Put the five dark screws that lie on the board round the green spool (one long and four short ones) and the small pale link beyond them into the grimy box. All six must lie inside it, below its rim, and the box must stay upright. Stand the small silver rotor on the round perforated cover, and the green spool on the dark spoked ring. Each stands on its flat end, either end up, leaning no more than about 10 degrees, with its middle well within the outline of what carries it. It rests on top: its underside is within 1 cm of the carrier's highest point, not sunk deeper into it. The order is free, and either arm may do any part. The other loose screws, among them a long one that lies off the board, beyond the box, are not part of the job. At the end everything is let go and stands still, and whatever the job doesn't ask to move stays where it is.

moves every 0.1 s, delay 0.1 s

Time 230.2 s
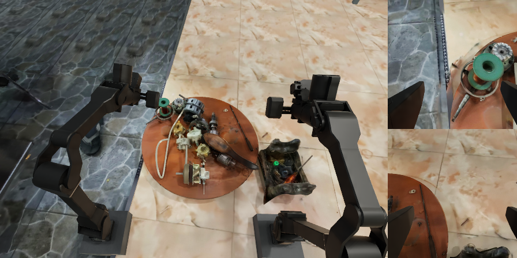C557 R577634365501564577600504496085 L446657394516570569597500477069

L451453450506489499500
L457460450506489499500
L467470455505491499500
L477480464504493500500
L487489477502496500500
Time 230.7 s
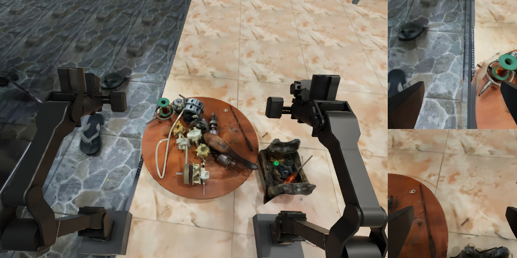C557 R577634365501564577600504496085 L424635370503561579600500496069

L494497490
L499500498
hold
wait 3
R499501503
R496505511498498500500
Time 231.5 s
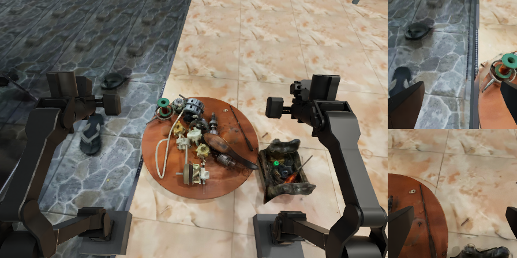C557 R577634365501564577600504496085 L422634367502561579600500498069

R491511522496496500500
R485517532495495499500
R480524541494493499500
R475532547492492499500
R471540549491492498500
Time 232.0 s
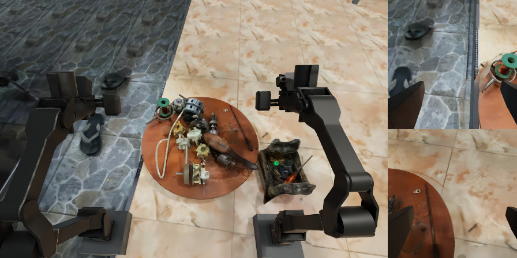C557 R570643380495570571600503504085 L422634367502561579600500498069

R466547548491491498500
R464556547491490498500
R462560543491490498500
R462563536492491498500
R463562529493491498500
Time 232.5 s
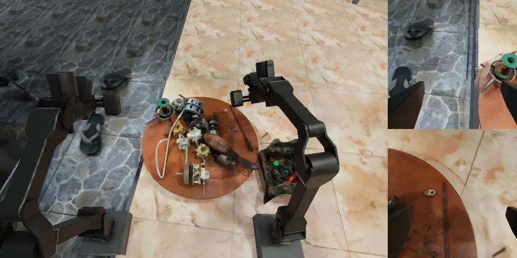C557 R551674403487582556598501521085 L422634367502561579600500498069

R468558522493493498500
R473550515494494498500
R480538509496495499500
R488523505498497500500
R495509502
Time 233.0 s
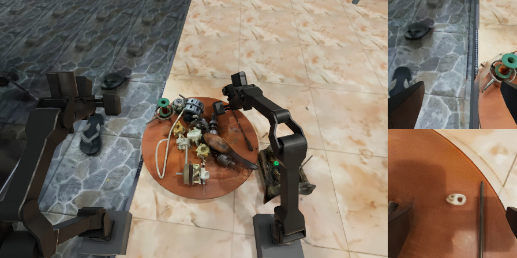C557 R540696409484587547595501530085 L422634367502561579600500498069

R499502501
hold
hold
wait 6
R499502504500500500481
R498506507500500500481
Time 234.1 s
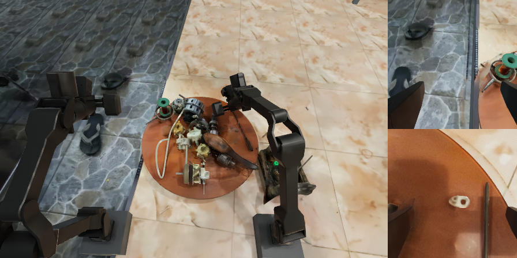C557 R539697410483587547595501531080 L422634367502561579600500498069

R498510507499500499473
R499510507499501500488
R499506505500500500490
R499506503500500500496
R500507503500500500490
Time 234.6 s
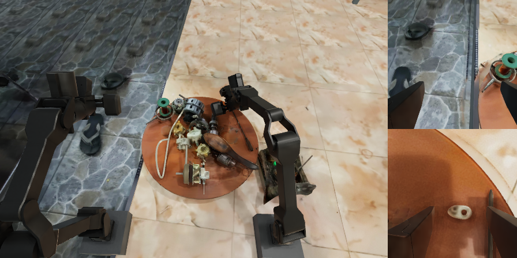C557 R538701413484587546595502531039 L422634367502561579600500498069

R500506502
R500506501500500499506
R500506501
R501507501
R500505499499500500462
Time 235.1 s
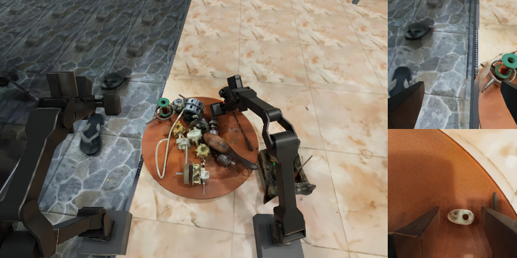C557 R538704414484587546595501531038 L422634367502561579600500498069

R501502499500501500462
R501501499500500500477
R500501499500500500479
R500501500500500500479
R500501500499500500479
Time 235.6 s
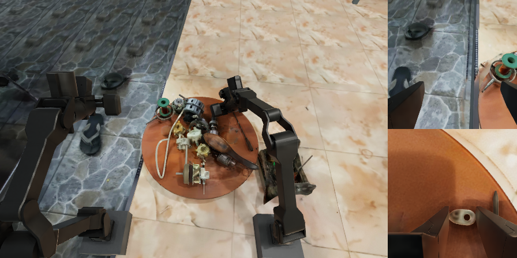C557 R538705414484587547595501531021 L422634367502561579600500498069

R500495499
R501488500
R500484500
R500485500
R500493500
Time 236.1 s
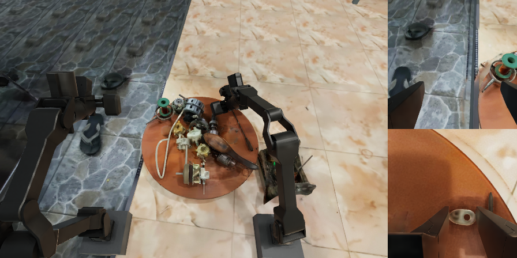C557 R538701414484587546595501531021 L422634367502561579600500498069

hold
hold
hold
R503498498
R510494493499501499490
R522488484498502498490
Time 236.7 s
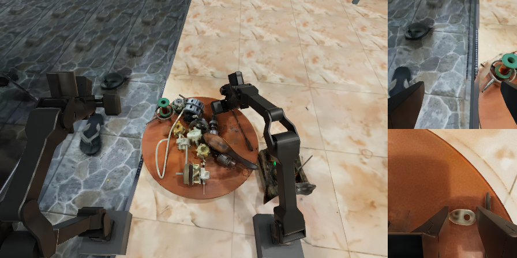C557 R539699413484588546595501530021 L422634367502561579600500498069

R532483476497503498490
R540480466495504498490
R544479456494504497490
R547479447494505497490
R546482439493505498490
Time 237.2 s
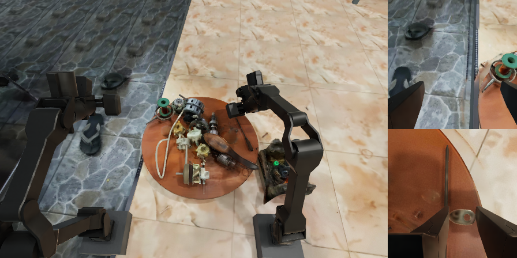C557 R557689397490591540597500525021 L422634367502561579600500498069

R545486433492505498490
R541490428492505498490
R534495426493505498490
R528500426493505499490
R522505430493504499490
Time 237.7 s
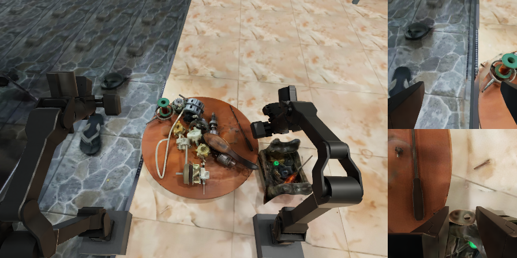C557 R576682362496596529599499516021 L422634367502561579600500498069

R517507436494504500490
R511509444494504500490
R507509454495503500490
R504508467497502500490
R503505480
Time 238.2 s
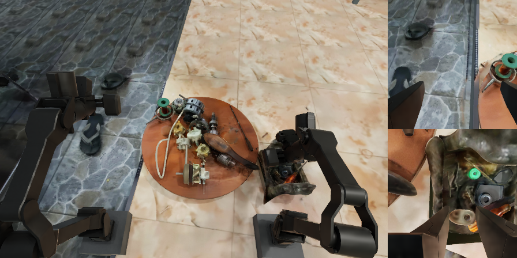C557 R583686333498598520600501509021 L422634367502561579600500498069

R501502492
hold
hold
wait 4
R501505501
R502511501
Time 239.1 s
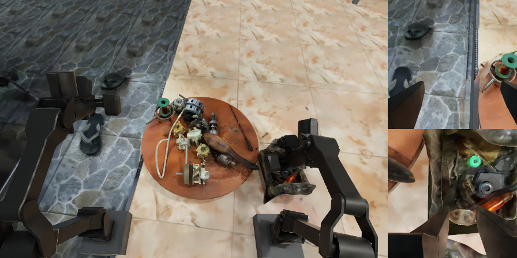C557 R583687331498598520600500509021 L422634367502561579600500498069

R502514501
R502513501
R503513501
R503514500
R502514500499499500490
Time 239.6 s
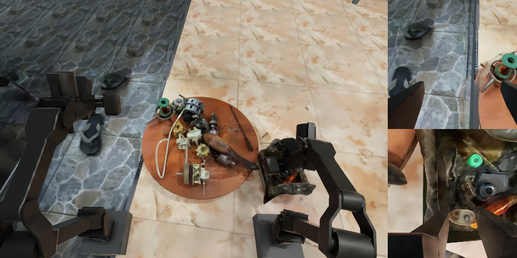C557 R584693331498598520600500509021 L422634367502561579600500498069

R502513500
R502513500
R503513501
R503514501
R502514501
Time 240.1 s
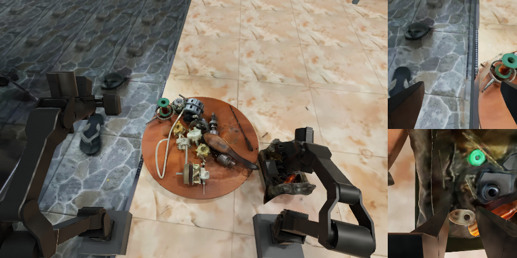C557 R585699331498598519600501510021 L422634367502561579600500498069

R502514501
R503513501
R503513500
R503513500
R502514500
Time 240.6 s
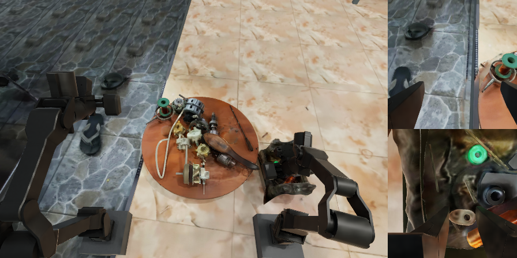C557 R586706331498598519600501510021 L422634367502561579600500498069

R502514501
R500514500
R500514499
R500514500
R500514500
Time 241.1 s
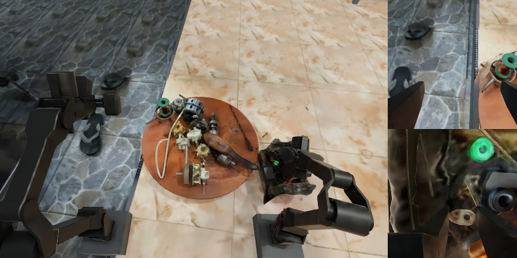C557 R587713331498598519600501510021 L422634368502561579600500498069

R500509500500499500514
R500503500500499500512
R500500500500500500511
hold
hold
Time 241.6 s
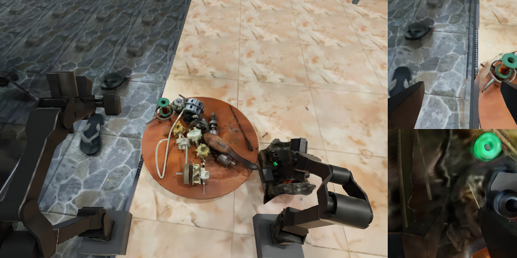C557 R587716331497598519599501511031 L422634368502561579600500498069

hold
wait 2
R500494500
R499488500
R499485501
R499485500
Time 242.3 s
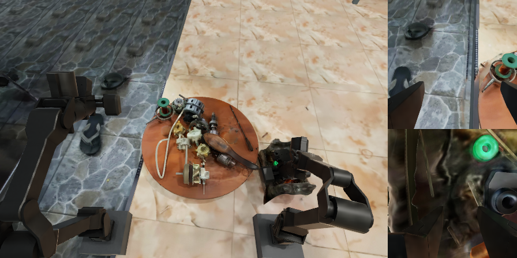C557 R586712331497598519599501511031 L422634368502561579600500498069

R499485500
R499489500
R498489500500500500489
R497487500500500500489
R497485499
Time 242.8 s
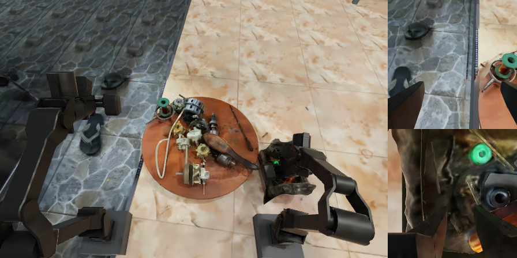C557 R586707331497598519599501511020 L422634368502561579600500498069

R497485500500500500505
R497485500
R496485499
R497489499
R499494500
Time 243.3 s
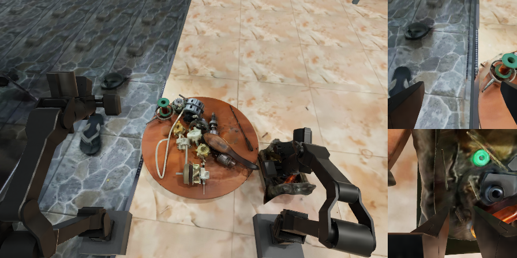C557 R584699331497598518599501511020 L422634368502561579600500498069

hold
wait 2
R500499502501499500500
R499496507500495500500
R497493512499490499500
R495490518499486499500
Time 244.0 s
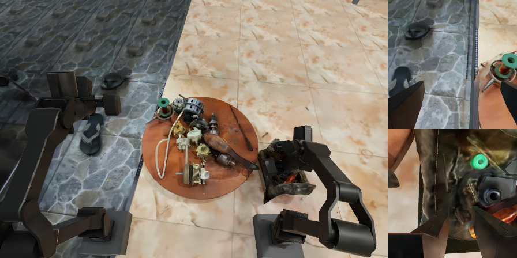C557 R584697333497598518599500517020 L422634368502561579600500498069

R491489522499482499500
R489488527499478498500
R486488531498475498500
R484487535498472498500
R480489537498470498500
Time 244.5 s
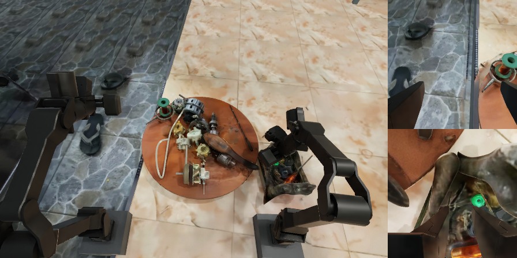C557 R579692346493599514588499548020 L422634368502561579600500498069

R477491538498468498500
R474493538499467499500
R471496537499466499500
R468500536499465499500
R465501534499465499500
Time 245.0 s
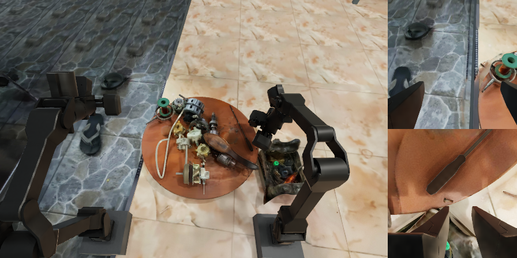C557 R567689364489599506548499588020 L422634368502561579600500498069

R464504530499466500500
R464507526499467500500
R465510522499469500500
R467510518500471501500
R468511514500473501500
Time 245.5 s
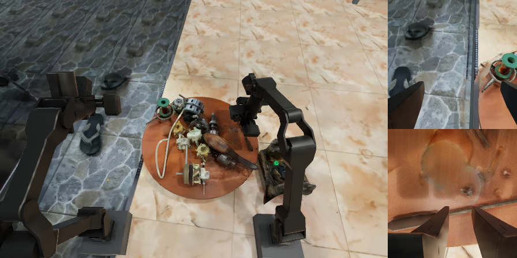C557 R550693378487599498492501600020 L422634368502561579600500498069

R471511511499476501500
R475511508499480501500
R479509505500484501500
R485507502500488501500
R491505501500493500500
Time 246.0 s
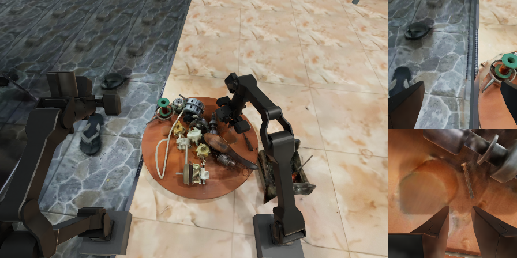C557 R537698382486599493458501591020 L422634368502561579600500498069

R498502500
hold
hold
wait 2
R497504501
R494508502
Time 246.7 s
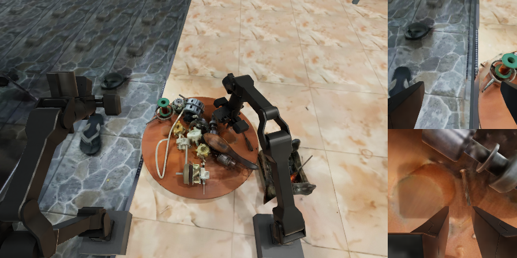C557 R536699382487599492454501589020 L422634368502561579600500498069

R493509503
R493509503
R495506502
R497506501
R498507501
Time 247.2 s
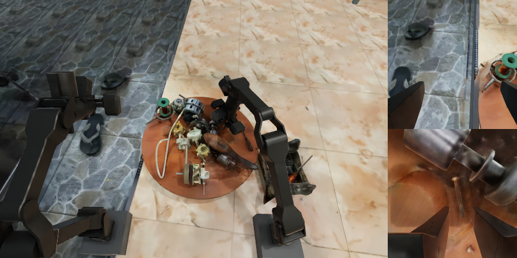C557 R533703383487599492454501589020 L422634368502561579600500498069

R499506500
R500506500
R499505500
R499505500
R500503500499500501479
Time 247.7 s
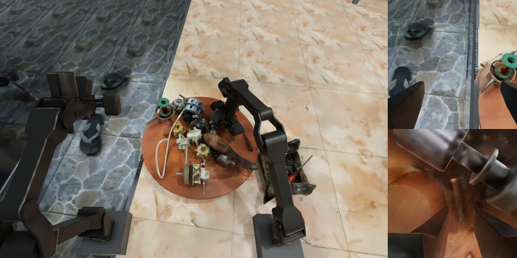C557 R533706383487599492454501589020 L422634368502561579600500498069

R500501501500500501479
R500500501500500500492
hold
hold
hold
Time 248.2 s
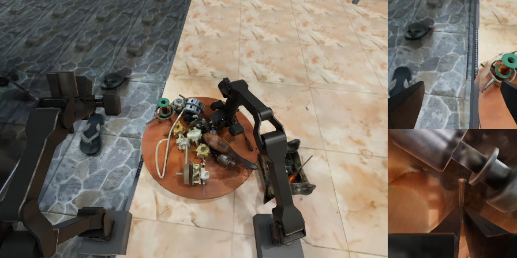C557 R533706384487599491454501589001 L422634368502561579600500498069

R500495500
R500488499
R500484499
R501485500
R500493500
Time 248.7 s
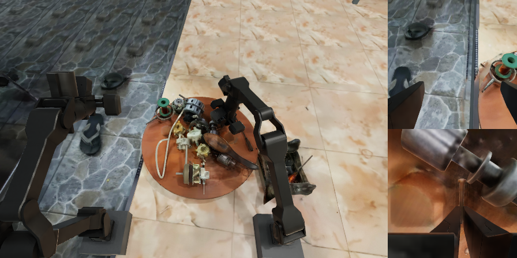C557 R533701383487599491454502589001 L422634368502561579600500498069

R500498501
R501499500
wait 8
R501500500
R505497499500504500498
R512494498500509500498
R519492497500514499498
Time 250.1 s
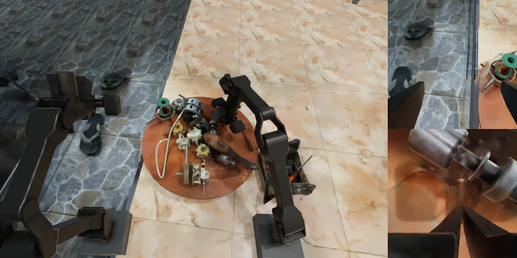C557 R535699383486599492459502591001 L422634368502561579600500498069

R524490495500518499498
R528488491500522499498
R532487487500525499498
R536488484500528499498
R537490480500530500498
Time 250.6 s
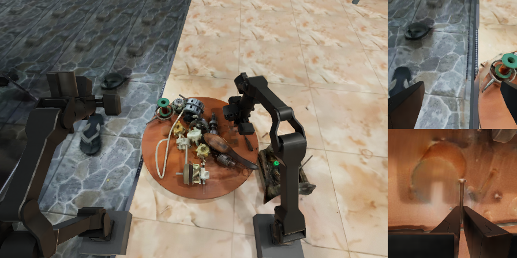C557 R547694379487599497491502600001 L422634368502561579600500498069

R539491476500532500498
R538493471501533500498
R537496467501534500498
R535499464501534501498
R533502461501534501499
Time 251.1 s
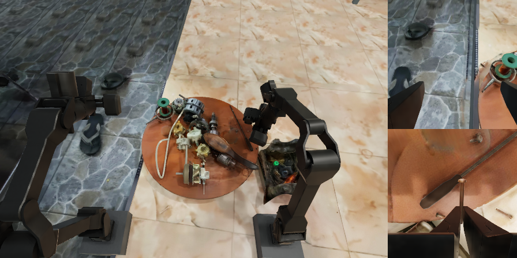C557 R567689364489599507552500586001 L422634368502561579600500498069

R529505460501534502498
R526508460501533502498
R522510461501532502498
R519512462502529502498
R515514464502526502498
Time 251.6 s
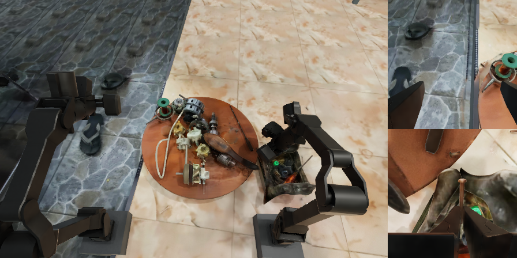C557 R578692346492599514587500548001 L422634368502561579600500498069

R512513469502523502498
R509512473501520501498
R507510479501517501498
R505509484501512501498
R503506491501507501498
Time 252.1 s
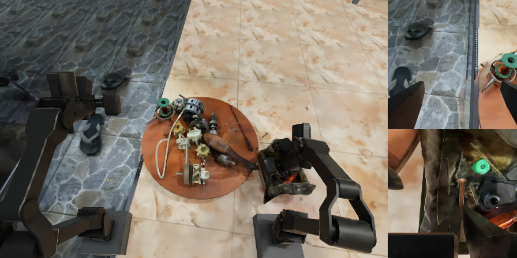C557 R583698332497598518599501514001 L422634368502561579600500498069

R501502496
hold
hold
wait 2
R501505500
R503510500
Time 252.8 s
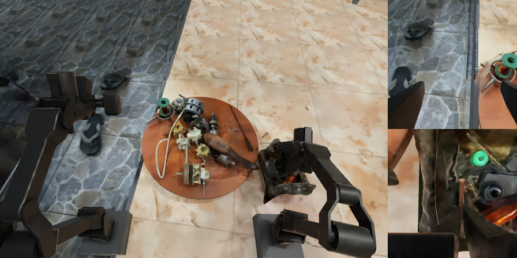C557 R584699331497598519599501510001 L422634368502561579600500498069

R504512499
R503512499
R503512500
R503512500
R504512499
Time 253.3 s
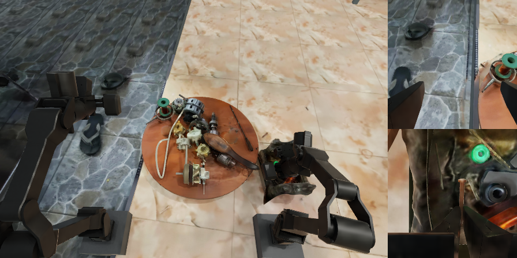C557 R586704330497598519599501510001 L422634368502561579600500498069

R503512499
R503513499
R502513500
R501513500
R500512500
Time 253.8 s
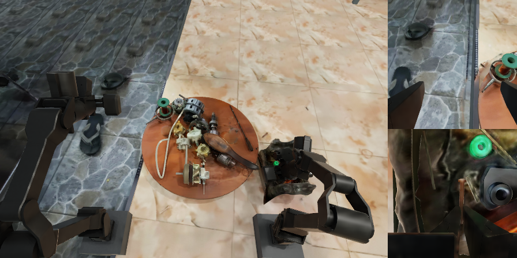C557 R587711330497598519599501510001 L422634368502561579600500498069

R500513499
R500513500
R500508500500500500516
R500502500500500500516
R500500500500500500514
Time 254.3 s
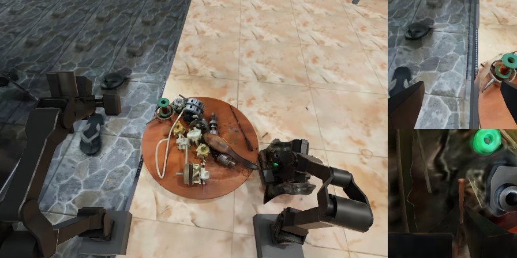C557 R587716330497598519599501510011 L422634368502561579600500498069

hold
hold
hold
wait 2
R500494500
R499488500
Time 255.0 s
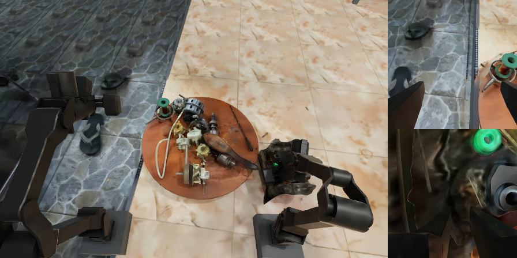C557 R587715330497598519599501510017 L422634368502561579600500498069

R499485501
R499485500
R498486500
R496486500
R495485501
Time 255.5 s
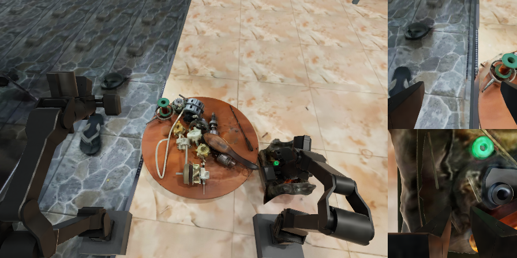C557 R586708330497598519599501511017 L422634368502561579600500498069

R495485501
R495486501
R497491500
R497491500
R496488500
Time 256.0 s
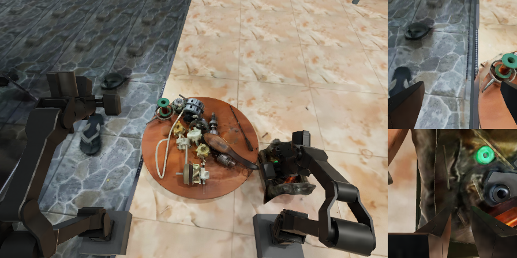C557 R584702330496598519599502511017 L422634368502561579600500498069

R495486501
R495486500
R495486501
R497491500
R499496500
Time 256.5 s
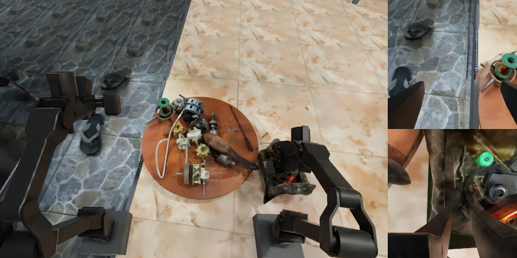C557 R581696331497598519599501511017 L422634368502561579600500498069

hold
hold
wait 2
R500499504
R499496514500502499500
R495492526500504499500
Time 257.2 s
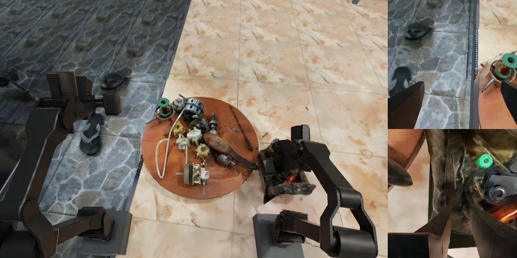C557 R581695332497598519599501510017 L422634368502561579600500498069

R491488539501507499500
R486488549502509499500
R479490557502510499500
R472493562503511499500
R464496564504512500500
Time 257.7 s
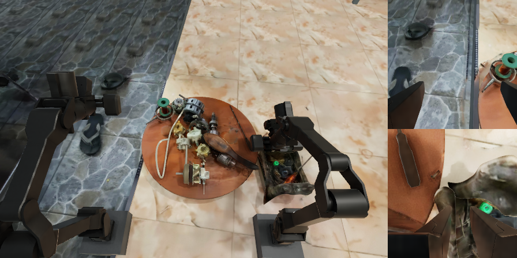C557 R573690358503598522600498495017 L422634368502561579600500498069

R457502562505512500500
R451507557505511501500
R449511550505510501500
R452512542505510501500
R457513531504508501500
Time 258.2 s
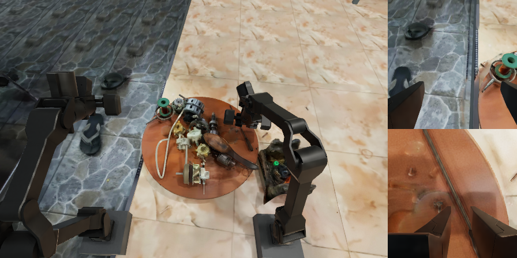C557 R553694384507596528597499478017 L422634368502561579600500498069

R466510522504506501500
R479507513502503501500
R493502505
hold
hold
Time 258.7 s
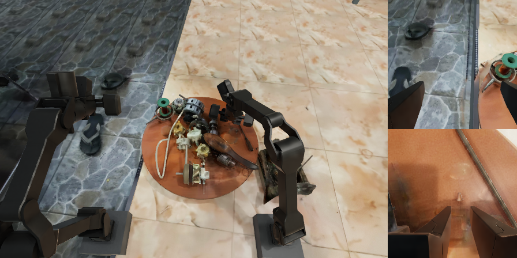C557 R541698392509594532596501470017 L422634368502561579600500498069

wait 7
R501504503
R502508506
R502510508
R502509508
R500505506
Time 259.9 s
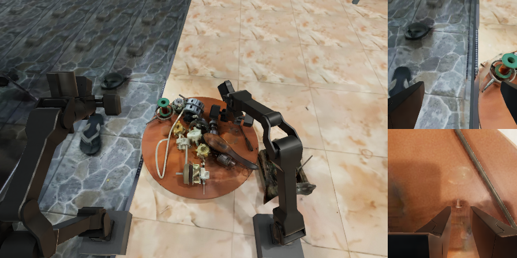C557 R542701394509595531596501471017 L422634368502561579600500498069

R500505503
R500507502
R500506502
R500505501
R500505500
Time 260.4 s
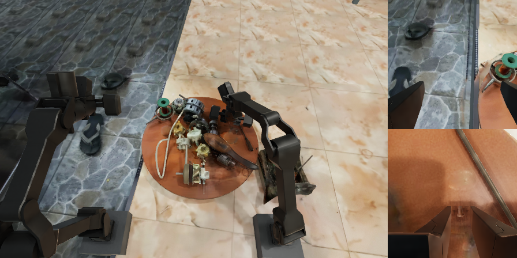C557 R543704395509595531596501471017 L422634368502561579600500498069

R500505500
R500504500500500500482
R499501501501500500482
R500501500500500500495
R499500500
